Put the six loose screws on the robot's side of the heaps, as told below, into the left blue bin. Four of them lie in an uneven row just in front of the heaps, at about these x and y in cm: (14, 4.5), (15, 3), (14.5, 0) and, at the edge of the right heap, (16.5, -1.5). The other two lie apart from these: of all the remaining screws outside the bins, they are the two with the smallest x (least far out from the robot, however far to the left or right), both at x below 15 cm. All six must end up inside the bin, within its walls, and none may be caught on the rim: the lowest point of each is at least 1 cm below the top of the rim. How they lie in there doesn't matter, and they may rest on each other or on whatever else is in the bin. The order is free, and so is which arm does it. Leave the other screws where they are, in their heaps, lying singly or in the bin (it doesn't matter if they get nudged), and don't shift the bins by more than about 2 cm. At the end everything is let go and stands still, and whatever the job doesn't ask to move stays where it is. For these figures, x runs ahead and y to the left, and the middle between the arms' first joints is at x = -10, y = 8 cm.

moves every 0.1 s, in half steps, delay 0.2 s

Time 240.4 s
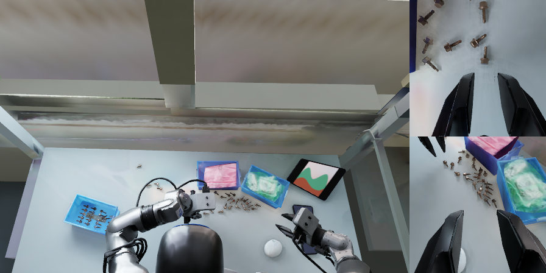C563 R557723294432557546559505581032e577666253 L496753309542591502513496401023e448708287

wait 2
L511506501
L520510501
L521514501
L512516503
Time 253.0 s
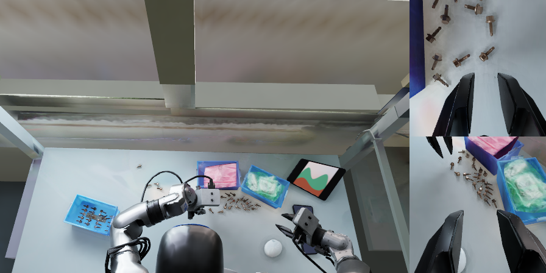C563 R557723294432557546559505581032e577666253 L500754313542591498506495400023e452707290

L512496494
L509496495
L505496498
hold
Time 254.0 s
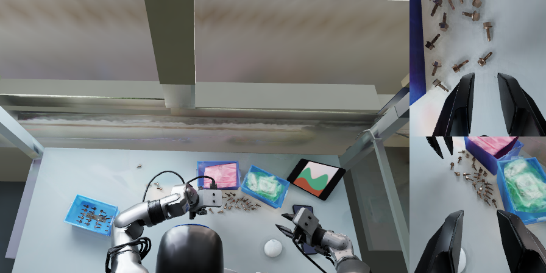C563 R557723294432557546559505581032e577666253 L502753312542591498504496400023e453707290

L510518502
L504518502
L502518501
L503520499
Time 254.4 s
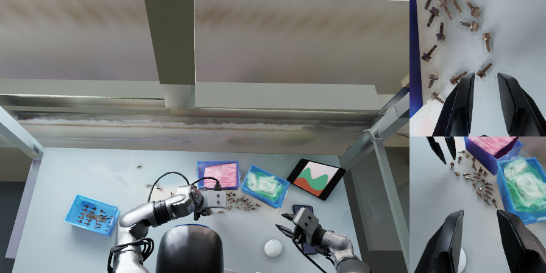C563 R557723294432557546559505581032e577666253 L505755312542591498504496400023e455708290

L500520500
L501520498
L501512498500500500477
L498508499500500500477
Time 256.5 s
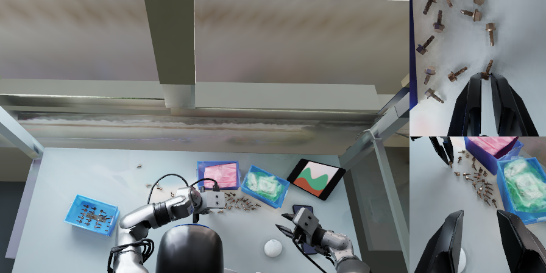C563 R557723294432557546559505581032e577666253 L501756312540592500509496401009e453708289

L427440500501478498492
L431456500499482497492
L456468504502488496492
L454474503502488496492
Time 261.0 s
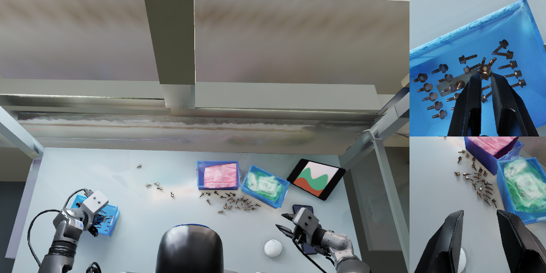C563 R557723294432557546559505581032e577666253 L418753301525594525579495439009e418694251

L496496503
L499496502
hold
hold
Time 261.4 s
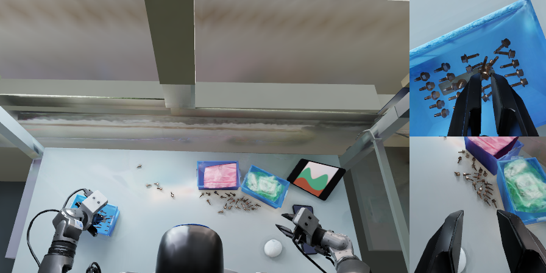C563 R557723294432557546559505581032e577666253 L417753301524594525579496439009e418693252

hold
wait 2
L500498500500498500516
L500498500500498500516
L502476501500504500512
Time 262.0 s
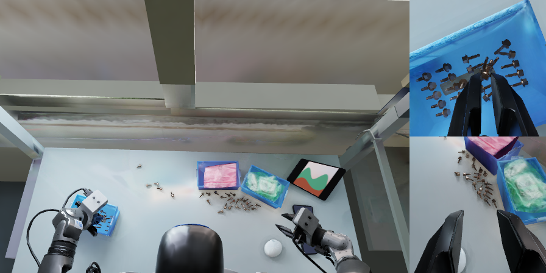C563 R557723294432557546559505581032e577666253 L417752302524594525579496439011e418693251

L504456500500508500500
L529426509501516498500
L554408517503520495500
L575428525503520495500
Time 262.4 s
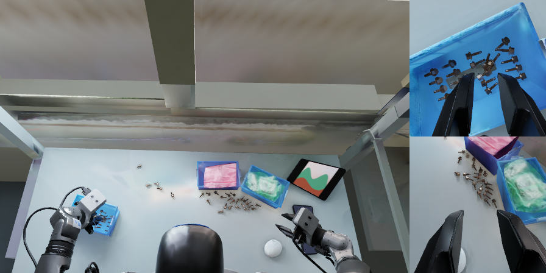C563 R557723294432557546559505581032e577666253 L417746302523594524577498436023e417689252

L585460523503518495500
L587488517498516495500
L583512502493514497500
L581522497492514498500
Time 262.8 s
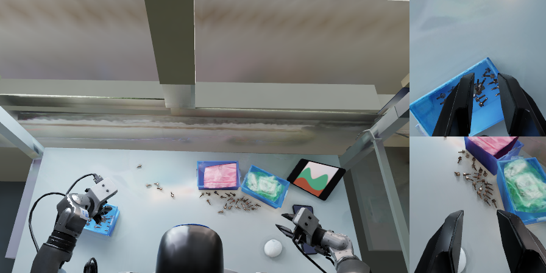C563 R557723294432557546559505581032e577666253 L431734309529592526568499426023e417686257

L583530493490514498500
L553522492493510501500
L552524494495510502500
L559522497496510503500
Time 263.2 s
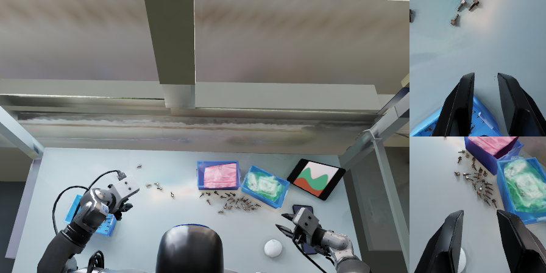C563 R557723294432557546559505581032e577666253 L445736310534592521561496421023e420690264

L581520501498514499500
L551518495496510503500
L549520495498510504500
L559520497501512503500
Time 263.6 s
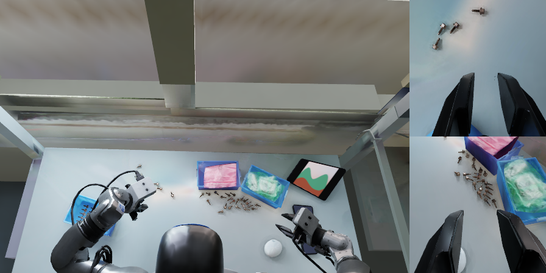C563 R557723294432557546559505581032e577666253 L456739310535592518555495417023e423696271

L582522499501516498500
L552516498499512502500
L553518496501512503500
L559520497501512503500
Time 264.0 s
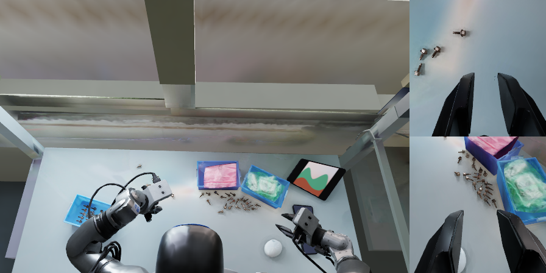C563 R557723294432557546559505581032e577666253 L467742310537592515549494413023e429701277

L581522497503516499500
L552516498501512503500
L554516499501512503500
L564518500502514501500
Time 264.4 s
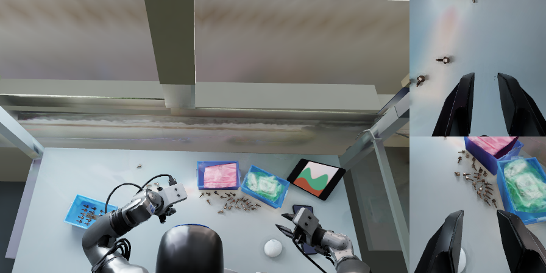C563 R557723294432557546559505581032e577666253 L477745309539591513543494410023e437706282

L585520498503518499500
L553514501504512502500
L553514501504512502500
L566514501504514502500
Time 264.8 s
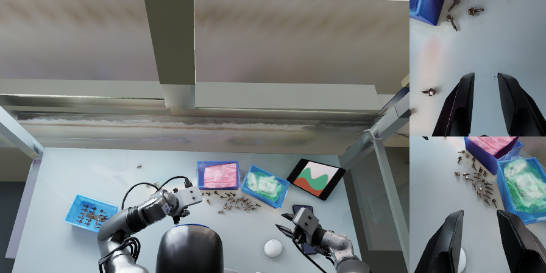C563 R557723294432557546559505581032e577666253 L488748309540591510536494407023e445708285

L584514500503518499500e558496528
L557512501504512502500e541490522
L548512496500512500500
L550508493499512497500
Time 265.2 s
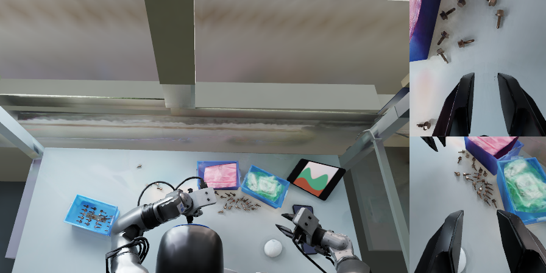C563 R557723294432557546559505581032e577666253 L498750311539591510531497405023e452709288

L551506495501514498500
L544504496503512499500
L537502498503510499500
L531500499504508500500
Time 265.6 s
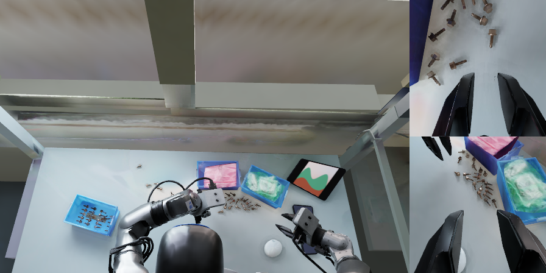C563 R557723294432557546559505581032e577666253 L504753310540591506527495404023e456708290

L529498500504508500500
L529498500504508500500
L526498501504508500500
L527498499503510499500e516484512
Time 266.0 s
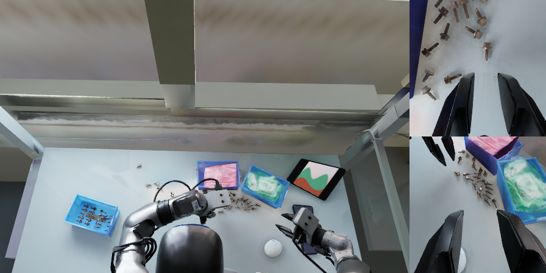C563 R557723294432557546559505581032e577666253 L508753310541591506525495403023e460708291

L522496500503508499500e511486510
L519496493501508498500
L512496494
L512494493503506499500
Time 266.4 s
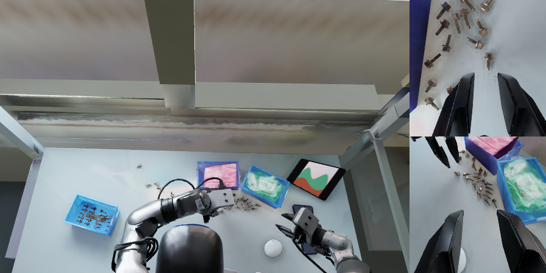C563 R557723294432557546559505581032e577666253 L509754311540591506524496403023e461707292

L512494494503506499500
L512494494
L511496496
L505496498
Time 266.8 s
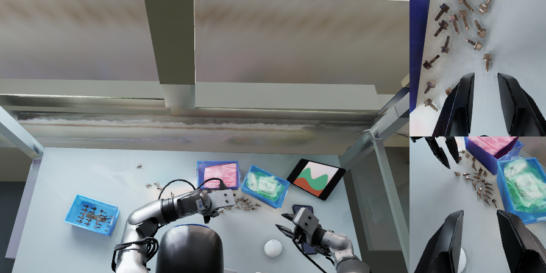C563 R557723294432557546559505581032e577666253 L510753311541591506522496403023e461706292

L503498499
hold
hold
hold
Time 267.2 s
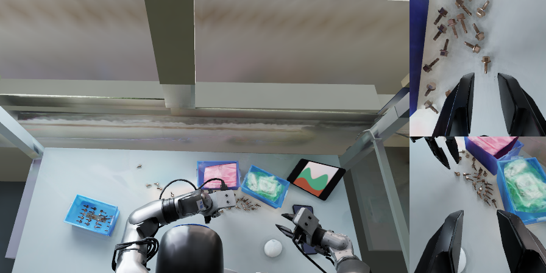C563 R557723294432557546559505581032e577666253 L511753311541591506521497402023e462706292

L513506502
L521510501
L522514504
L510516507
L504518506
L503518504
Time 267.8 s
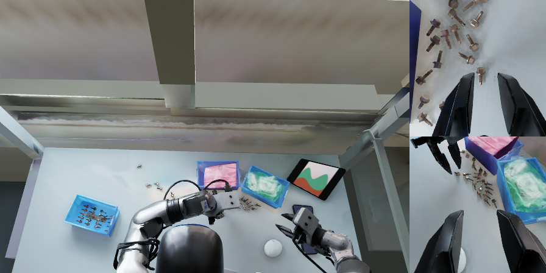C563 R557723294432557546559505581032e577666253 L514755310541591505521496402023e464707292

L502520501
L500520500
L498520499
L498514499500498500477
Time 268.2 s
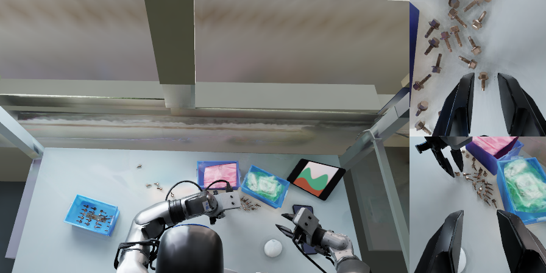C563 R557723294432557546559505581032e577666253 L515757311541591506521496402023e465707291

L498508499500498500477
L498506499499500502489
L498504499499500502491
L498506499499500502491
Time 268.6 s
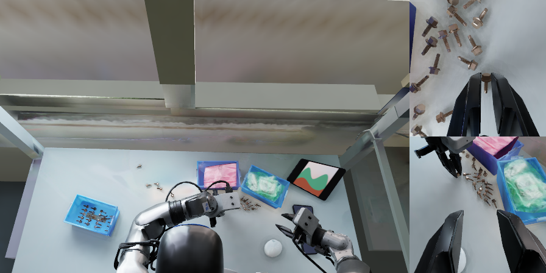C563 R557723294432557546559505581032e577666253 L515758311542591506521497402009e465708291

L497504501499498502491
L496504500
L496504498
L496504498
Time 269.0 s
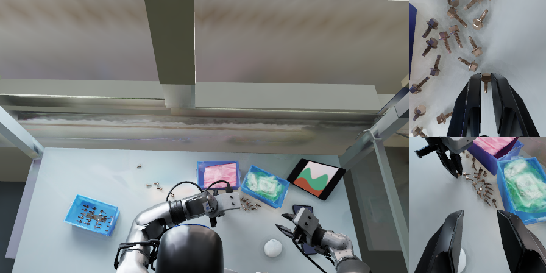C563 R557723294432557546559505581032e577666253 L515758311542591506521497402009e465708291

L496504498
L496504498
L496504498
L496504498
L496504498
L487488498499496502491
L479470499499494502491
L443442499497488501491
L416422504498484499491
L407430504498482499491
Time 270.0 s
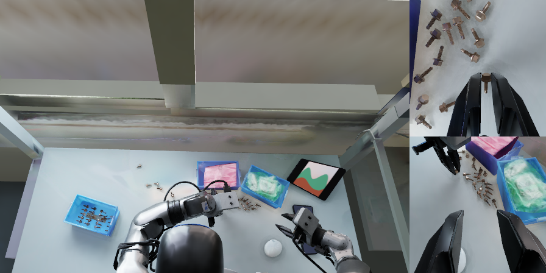C563 R557723294432557546559505581032e577666253 L511755311539592507524497403009e462707291

L420446500499486497491
L427460500499488497491
L445470503499492497491
L447476499499492497491
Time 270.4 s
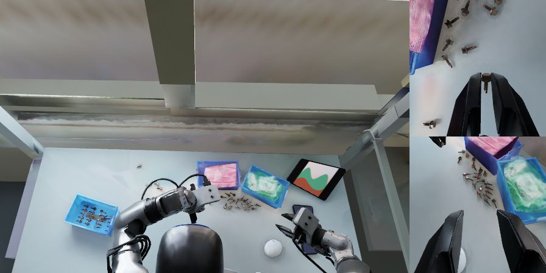C563 R557723294432557546559505581032e577666253 L494746312537592511535497406009e451705290

L439478502499492497491
L422476505500488500491
L447480504499492497491
L451482501500492496491e447458477
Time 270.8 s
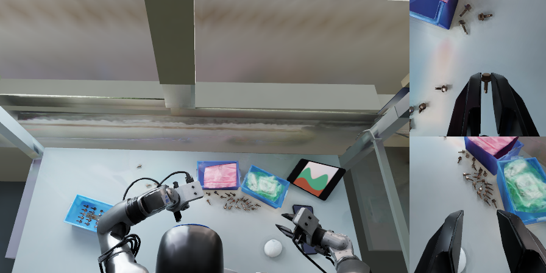C563 R557723294432557546559505581032e577666253 L482742313535593513541498409009e441701288

L440482505500492496491e439450469
L423484503499488497491
L453488502499494497491
L447488504501492498491
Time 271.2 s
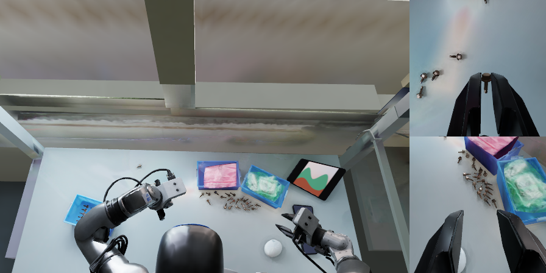C563 R557723294432557546559505581032e577666253 L470740313535593515546497412009e431694283

L437486506501492498491
L416484509502488501491
L441488507501492498491
L439490507501490498491
